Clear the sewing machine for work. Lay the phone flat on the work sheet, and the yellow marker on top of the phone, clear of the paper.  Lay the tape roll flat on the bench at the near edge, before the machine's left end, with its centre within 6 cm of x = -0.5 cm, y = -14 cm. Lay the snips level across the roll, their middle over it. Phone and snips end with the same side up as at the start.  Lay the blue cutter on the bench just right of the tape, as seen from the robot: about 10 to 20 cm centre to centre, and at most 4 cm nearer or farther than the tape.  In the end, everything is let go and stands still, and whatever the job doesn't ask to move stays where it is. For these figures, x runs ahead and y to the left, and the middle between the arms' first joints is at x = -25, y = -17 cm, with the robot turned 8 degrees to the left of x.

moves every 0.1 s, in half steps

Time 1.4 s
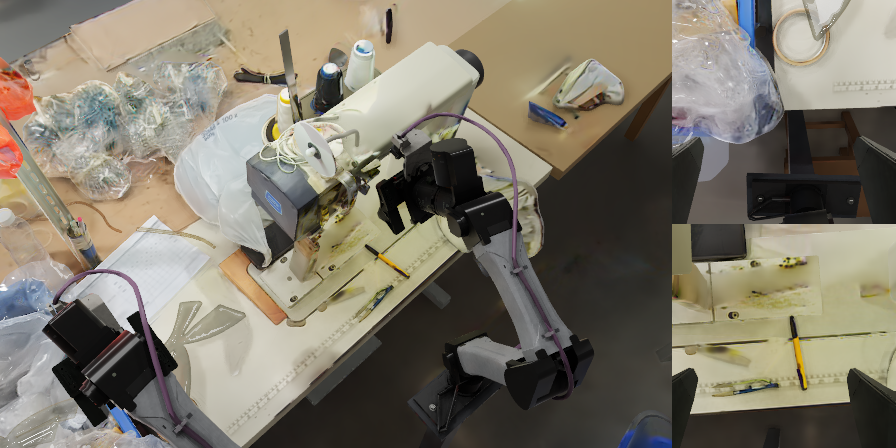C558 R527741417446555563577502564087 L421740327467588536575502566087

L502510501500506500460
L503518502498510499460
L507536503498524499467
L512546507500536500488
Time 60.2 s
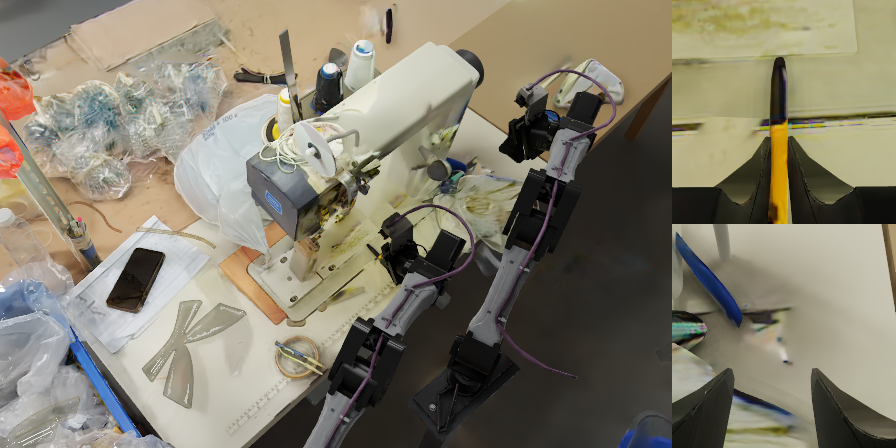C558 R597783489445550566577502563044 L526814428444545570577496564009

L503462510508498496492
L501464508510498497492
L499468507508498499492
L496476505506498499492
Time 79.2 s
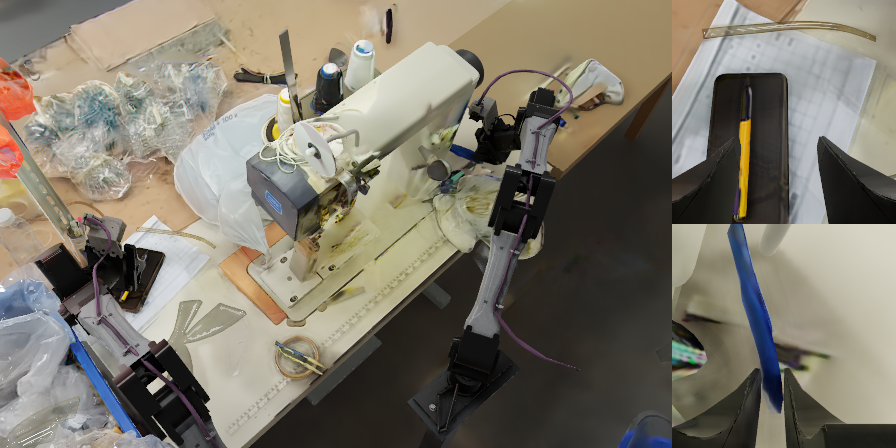C558 R583801494436564542552495585013 L395788411523543587597498475044

R564386452507516501490
R551402436504512498490
R541412433505506494490
R528418436506502492490
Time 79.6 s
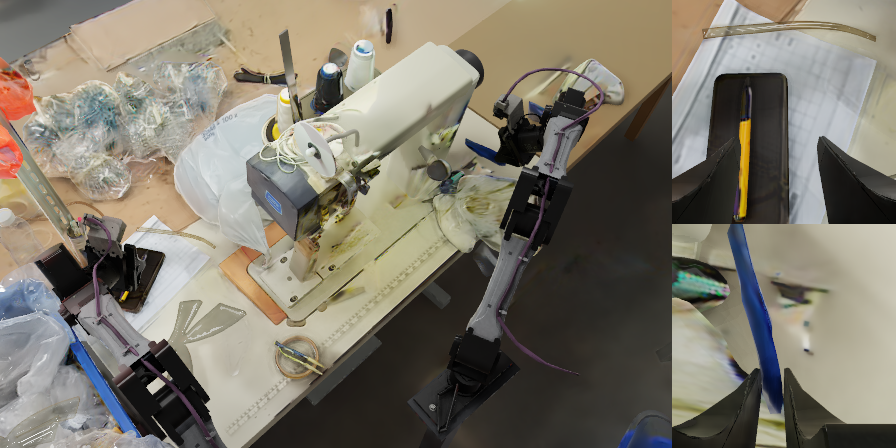C558 R593791484439565545558498581013 L395788411523543587597498475044

R519426431506498487490
R513434423504496483490
R512438415501494480490
R512446440504496483490
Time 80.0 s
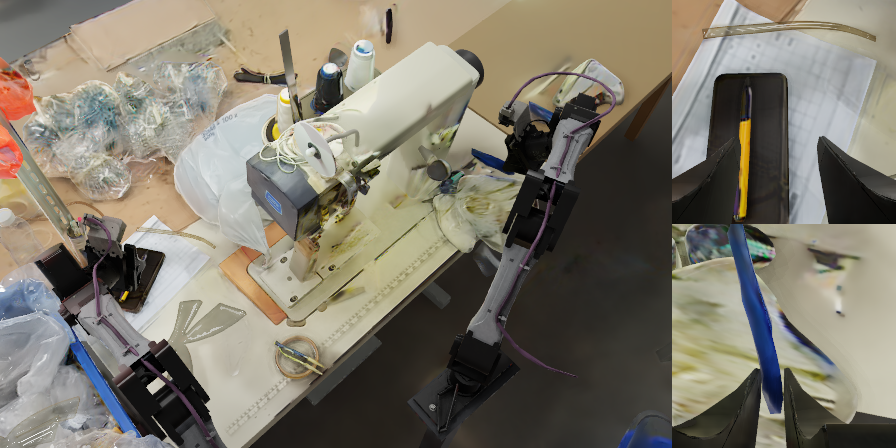C558 R594785472441569542557497582013 L395788411523543587597498475044

R507454439505494481490
R499462425501492483490
R494462411499490482490
R500460436504492483490
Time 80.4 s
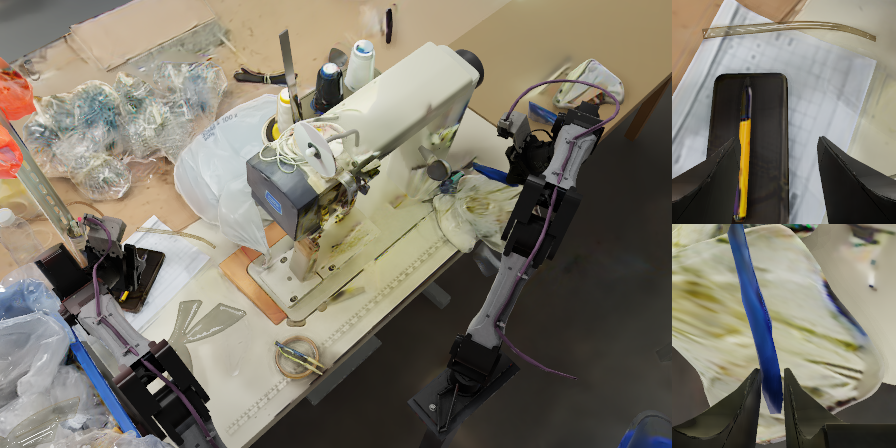C558 R593783461444573538553497585013 L395788411523543587597498475044

R490464438505490484490
R478476428501488486490
R471480415500486487490
R479476440503488487490
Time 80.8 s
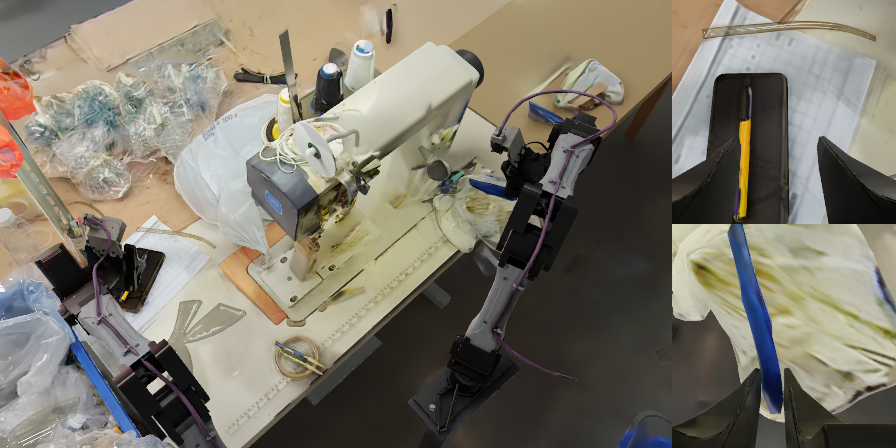C558 R590782451445576534548496588013 L395788411523543587597498475044

R471480443503486490490
R459490439501484493490
R448494428499482494490
R457488448502484494490
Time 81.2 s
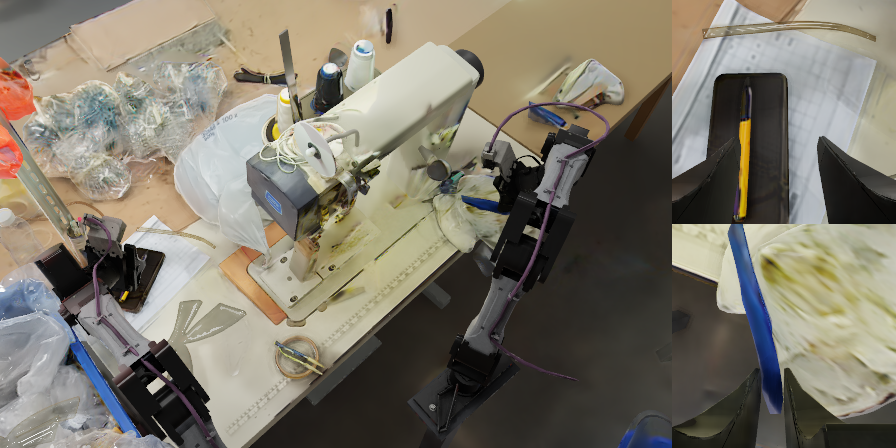C558 R585782441444578529542497591013 L395788411523543587597498475044

R449490452504482495490
R442498448502480497490
R428504440501478498490
R447496458504482498490
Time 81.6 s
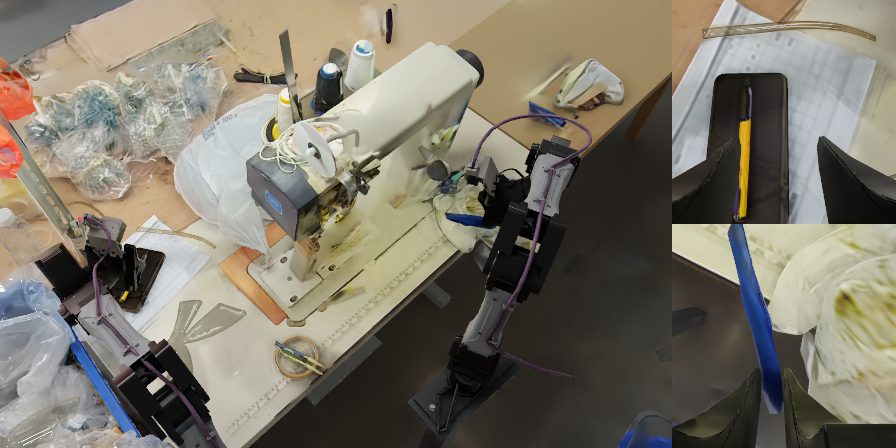C558 R575784433441578521533499594013 L395788411523543587597498475044

R447498460503482500490
R438504458503480502490
R423508449501476506490
R442500464505482504490
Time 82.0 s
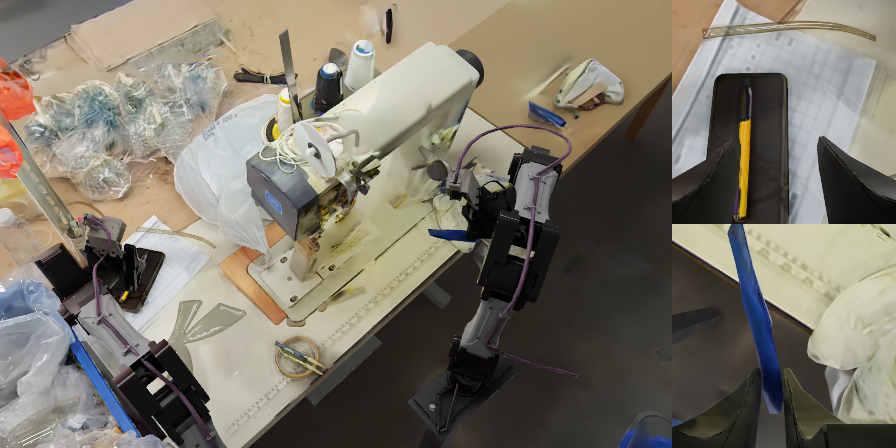C558 R566787426438577512523503597013 L395788411523543587597498475044

R440500470505482507490
R431504465504480508490
R417508459503476510490
R437502470504484508490
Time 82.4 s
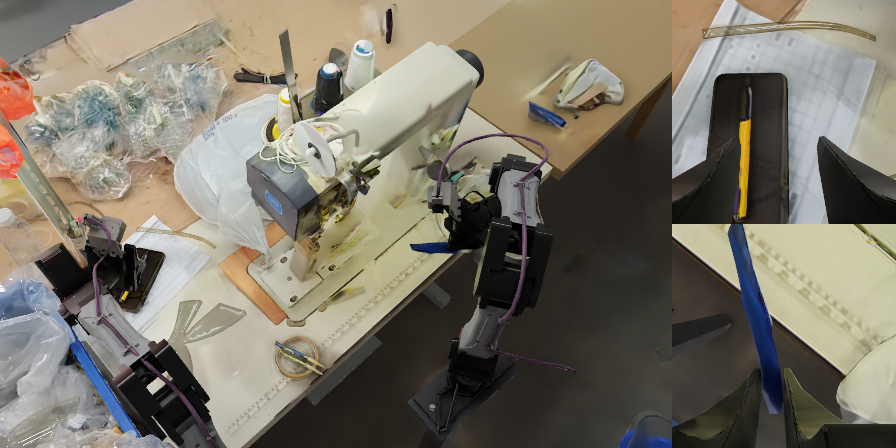C558 R556789420435575504512505599013 L395788411523543587597498475044

R437502470503484510490
R431506465501482511490
R417510457498480512490
R437504467500486510490
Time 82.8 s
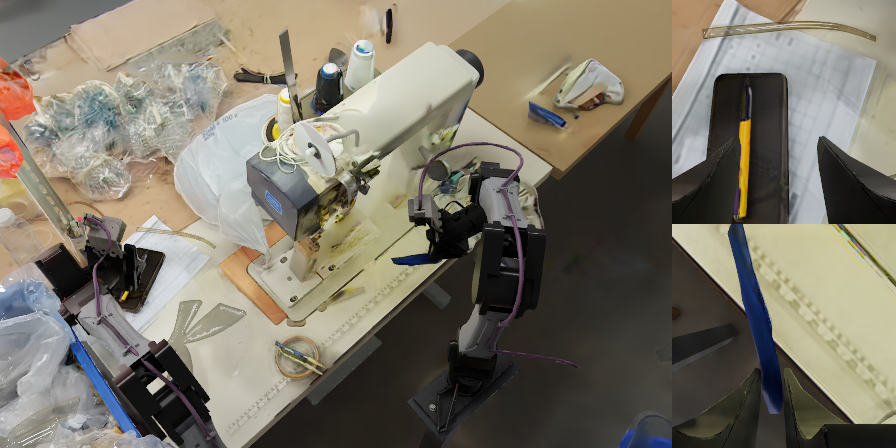C558 R546792415432573495500507600013 L395788411523543587597498475044

R438502466497486510490
R432508463497486510490
R418514455496482512490
R439506461494488511490
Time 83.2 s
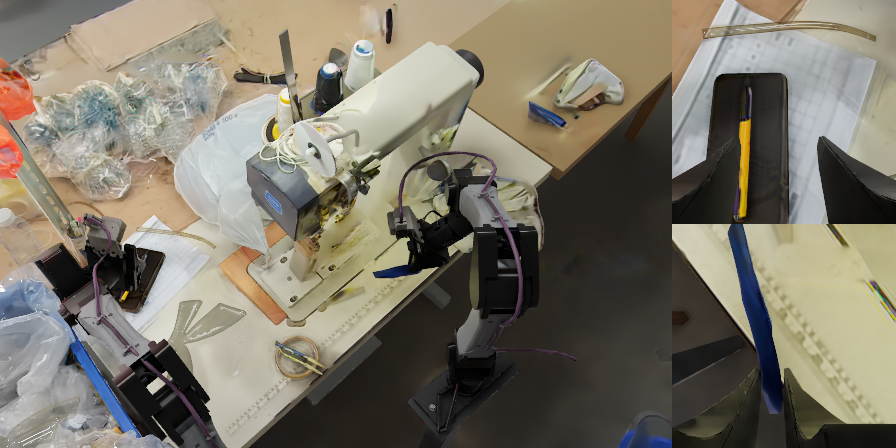C558 R536796410431571485488509599013 L395788411523543587597498475044

R440506460493488509490
R436512459494486511490
R425520450491482511490
R444512458490488510490
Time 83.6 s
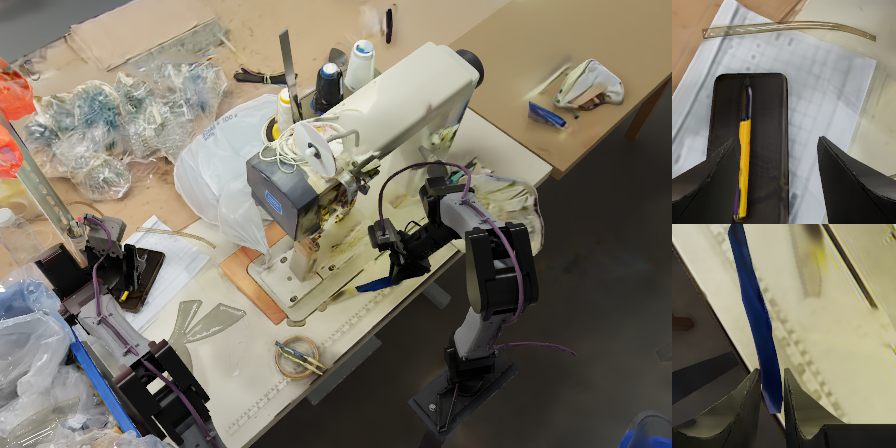C558 R526799405430568477477510597013 L395788411523543587597498475044

R447518458487488507490
R447526458488488506490
R448532453486488504490
R464520461486494504490
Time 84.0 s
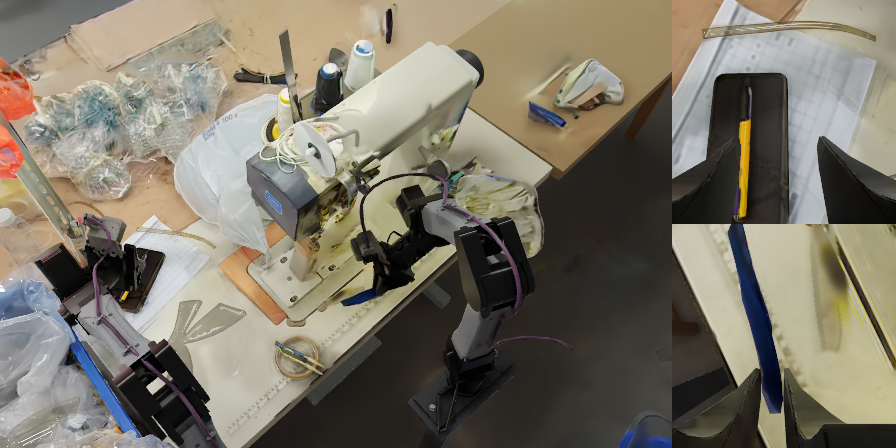C558 R518804400432566469469512594013 L395788411523543587597498475044

R477520471489498504490
R482524478492500504490
R485526478490498503490
R489520476490498503490
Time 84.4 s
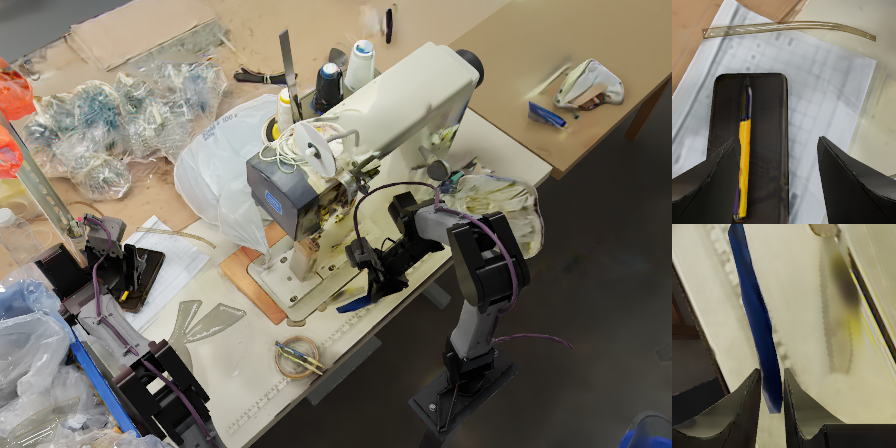C558 R516808399432565467467514593013 L395788411523543587597498475044

R492516481493500502490
R492514484
R494514485495500503490
R494516485493500502490
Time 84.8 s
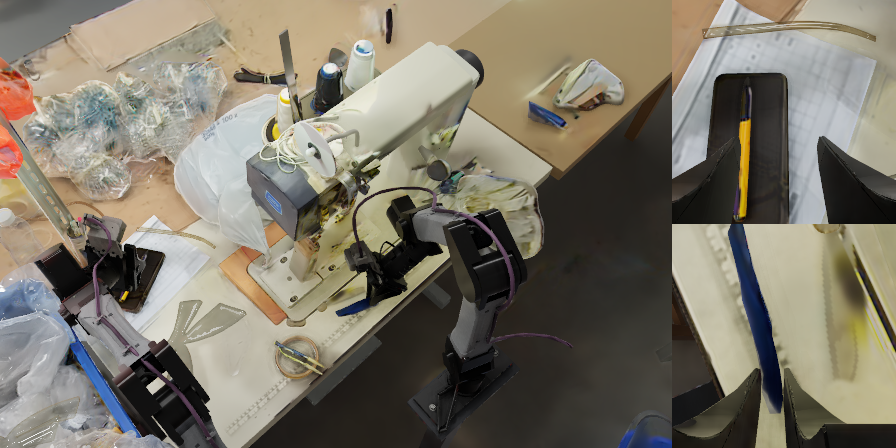C558 R516811398432565466467514593013 L395788411523543587597498475044

R494516485
R496514486
R496508486
R497506485
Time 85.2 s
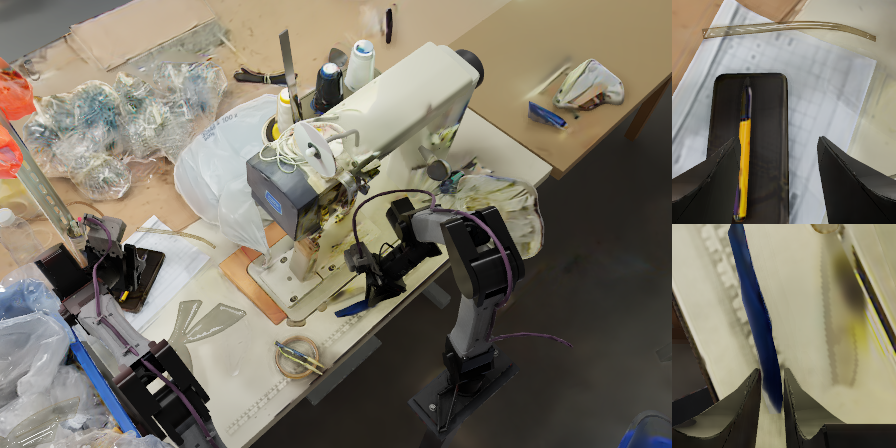C558 R515812398431564466467514593013 L395788411523543587597498475044

R500506484
R500506484
R500506484
R500506484
R501506486
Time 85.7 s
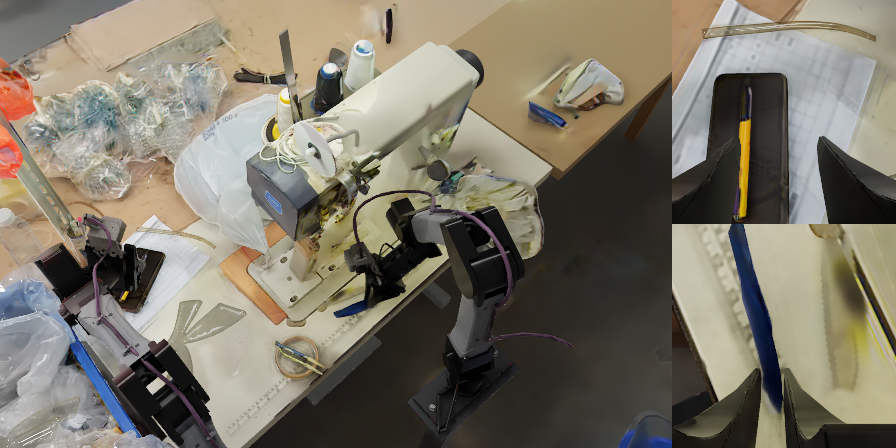C558 R515812398430563466467514593013 L395788411523543587597498475044

R503508487
R504508488
R504508488
R504508488498500496532
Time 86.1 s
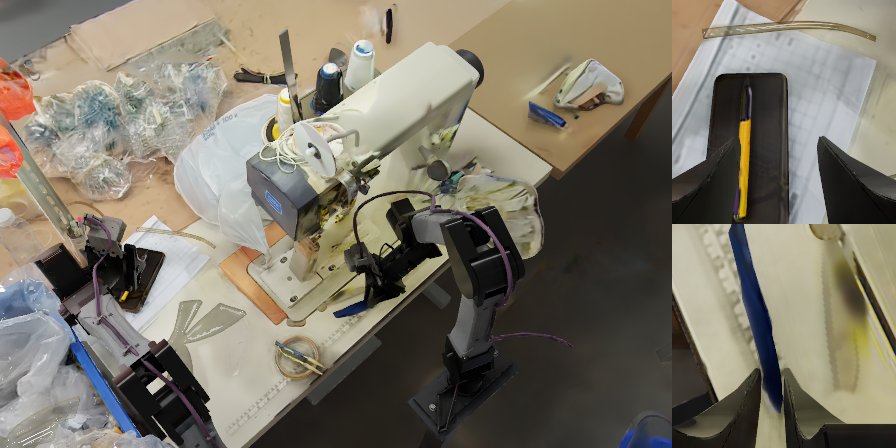C558 R515812398430562466467515593017 L395788411523543587597498475044

R504508488498500496532
R503506493498500496523
hold
R497478507
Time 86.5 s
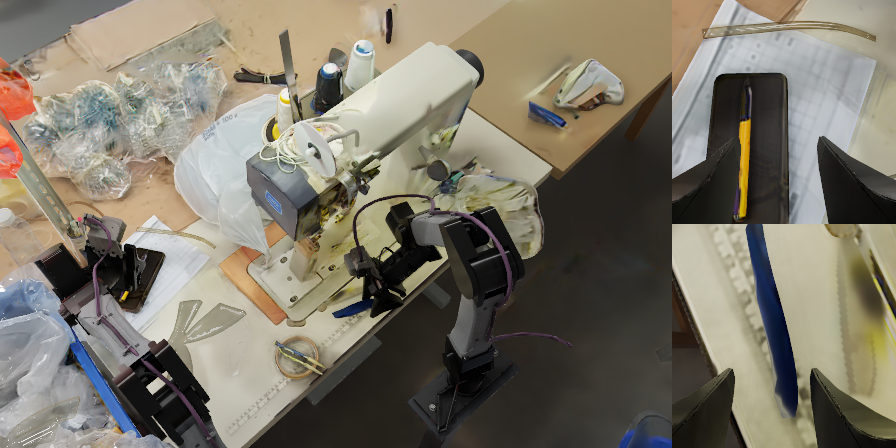C558 R515813396431563464467517593044 L395788411523543587597498475044

R494458511
R493428515
R488400524510500503500
R488414524515500507500
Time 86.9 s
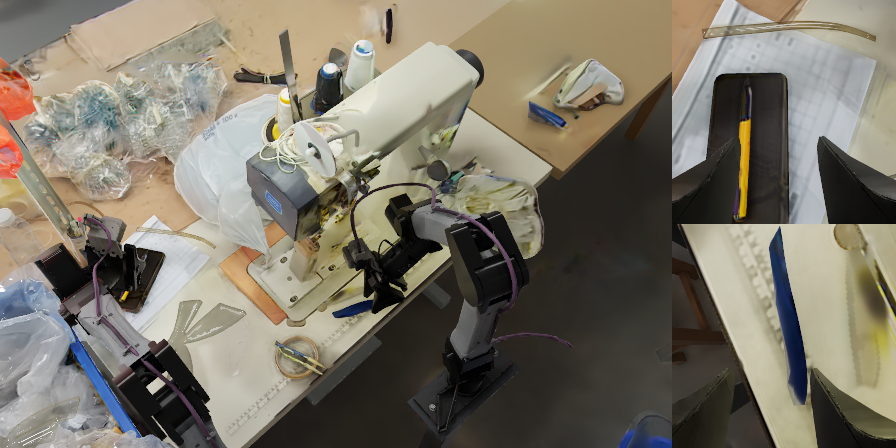C558 R515804395432563462468520592044 L395788411523543587597498475044

R492438519515500507500
R508448499509500505500
R519440489506500505500
R529430482511500506500
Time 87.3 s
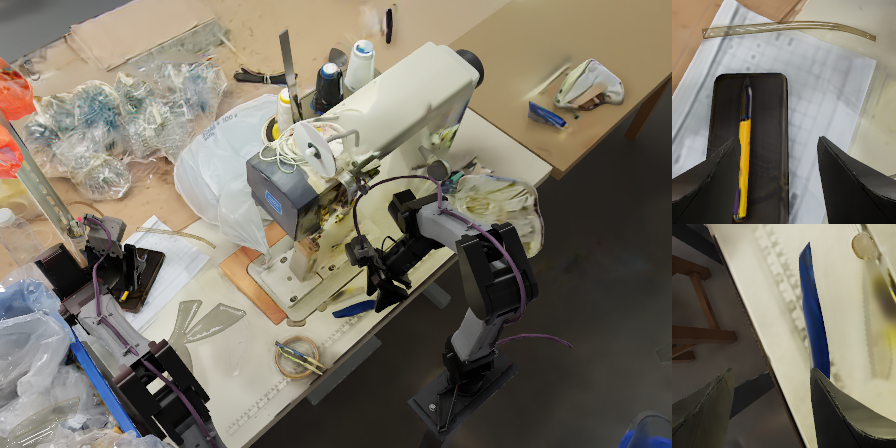C558 R517797391433563461468523592044 L395788411523543587597498475044

R537426479515500507500
R526446493517498508500
R510468510518498509500
R502484517513498506500
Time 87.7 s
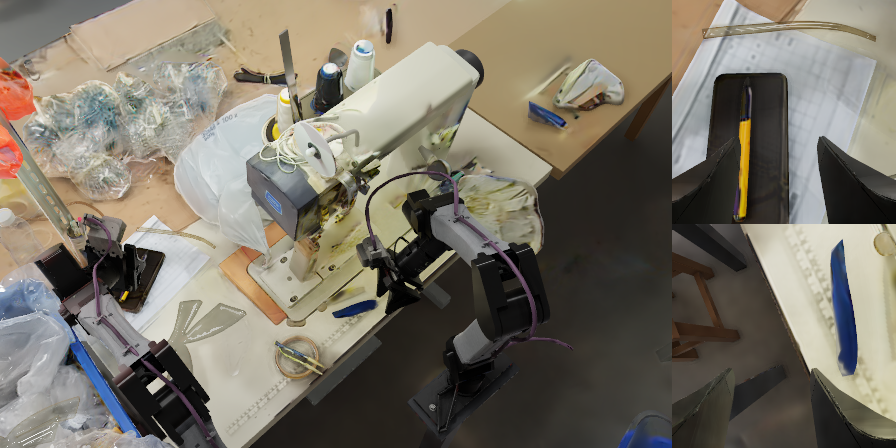C558 R521791388432563462467520592044 L395788411523543587597498475044

R502484514511498506500
R502484514509500505500
R502484514509500505500
R497486513509500505500
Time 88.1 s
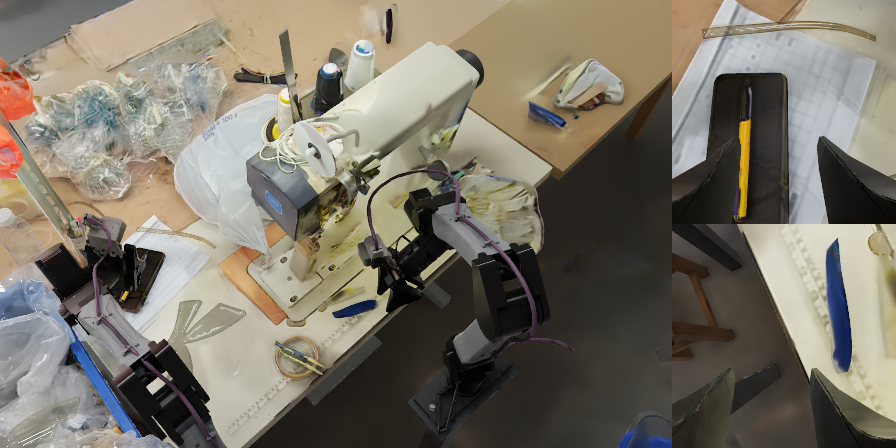C558 R522790389432563464467518593044 L395788411523543587597498475044

R498488509506500502500
R499492504
R499496502
hold
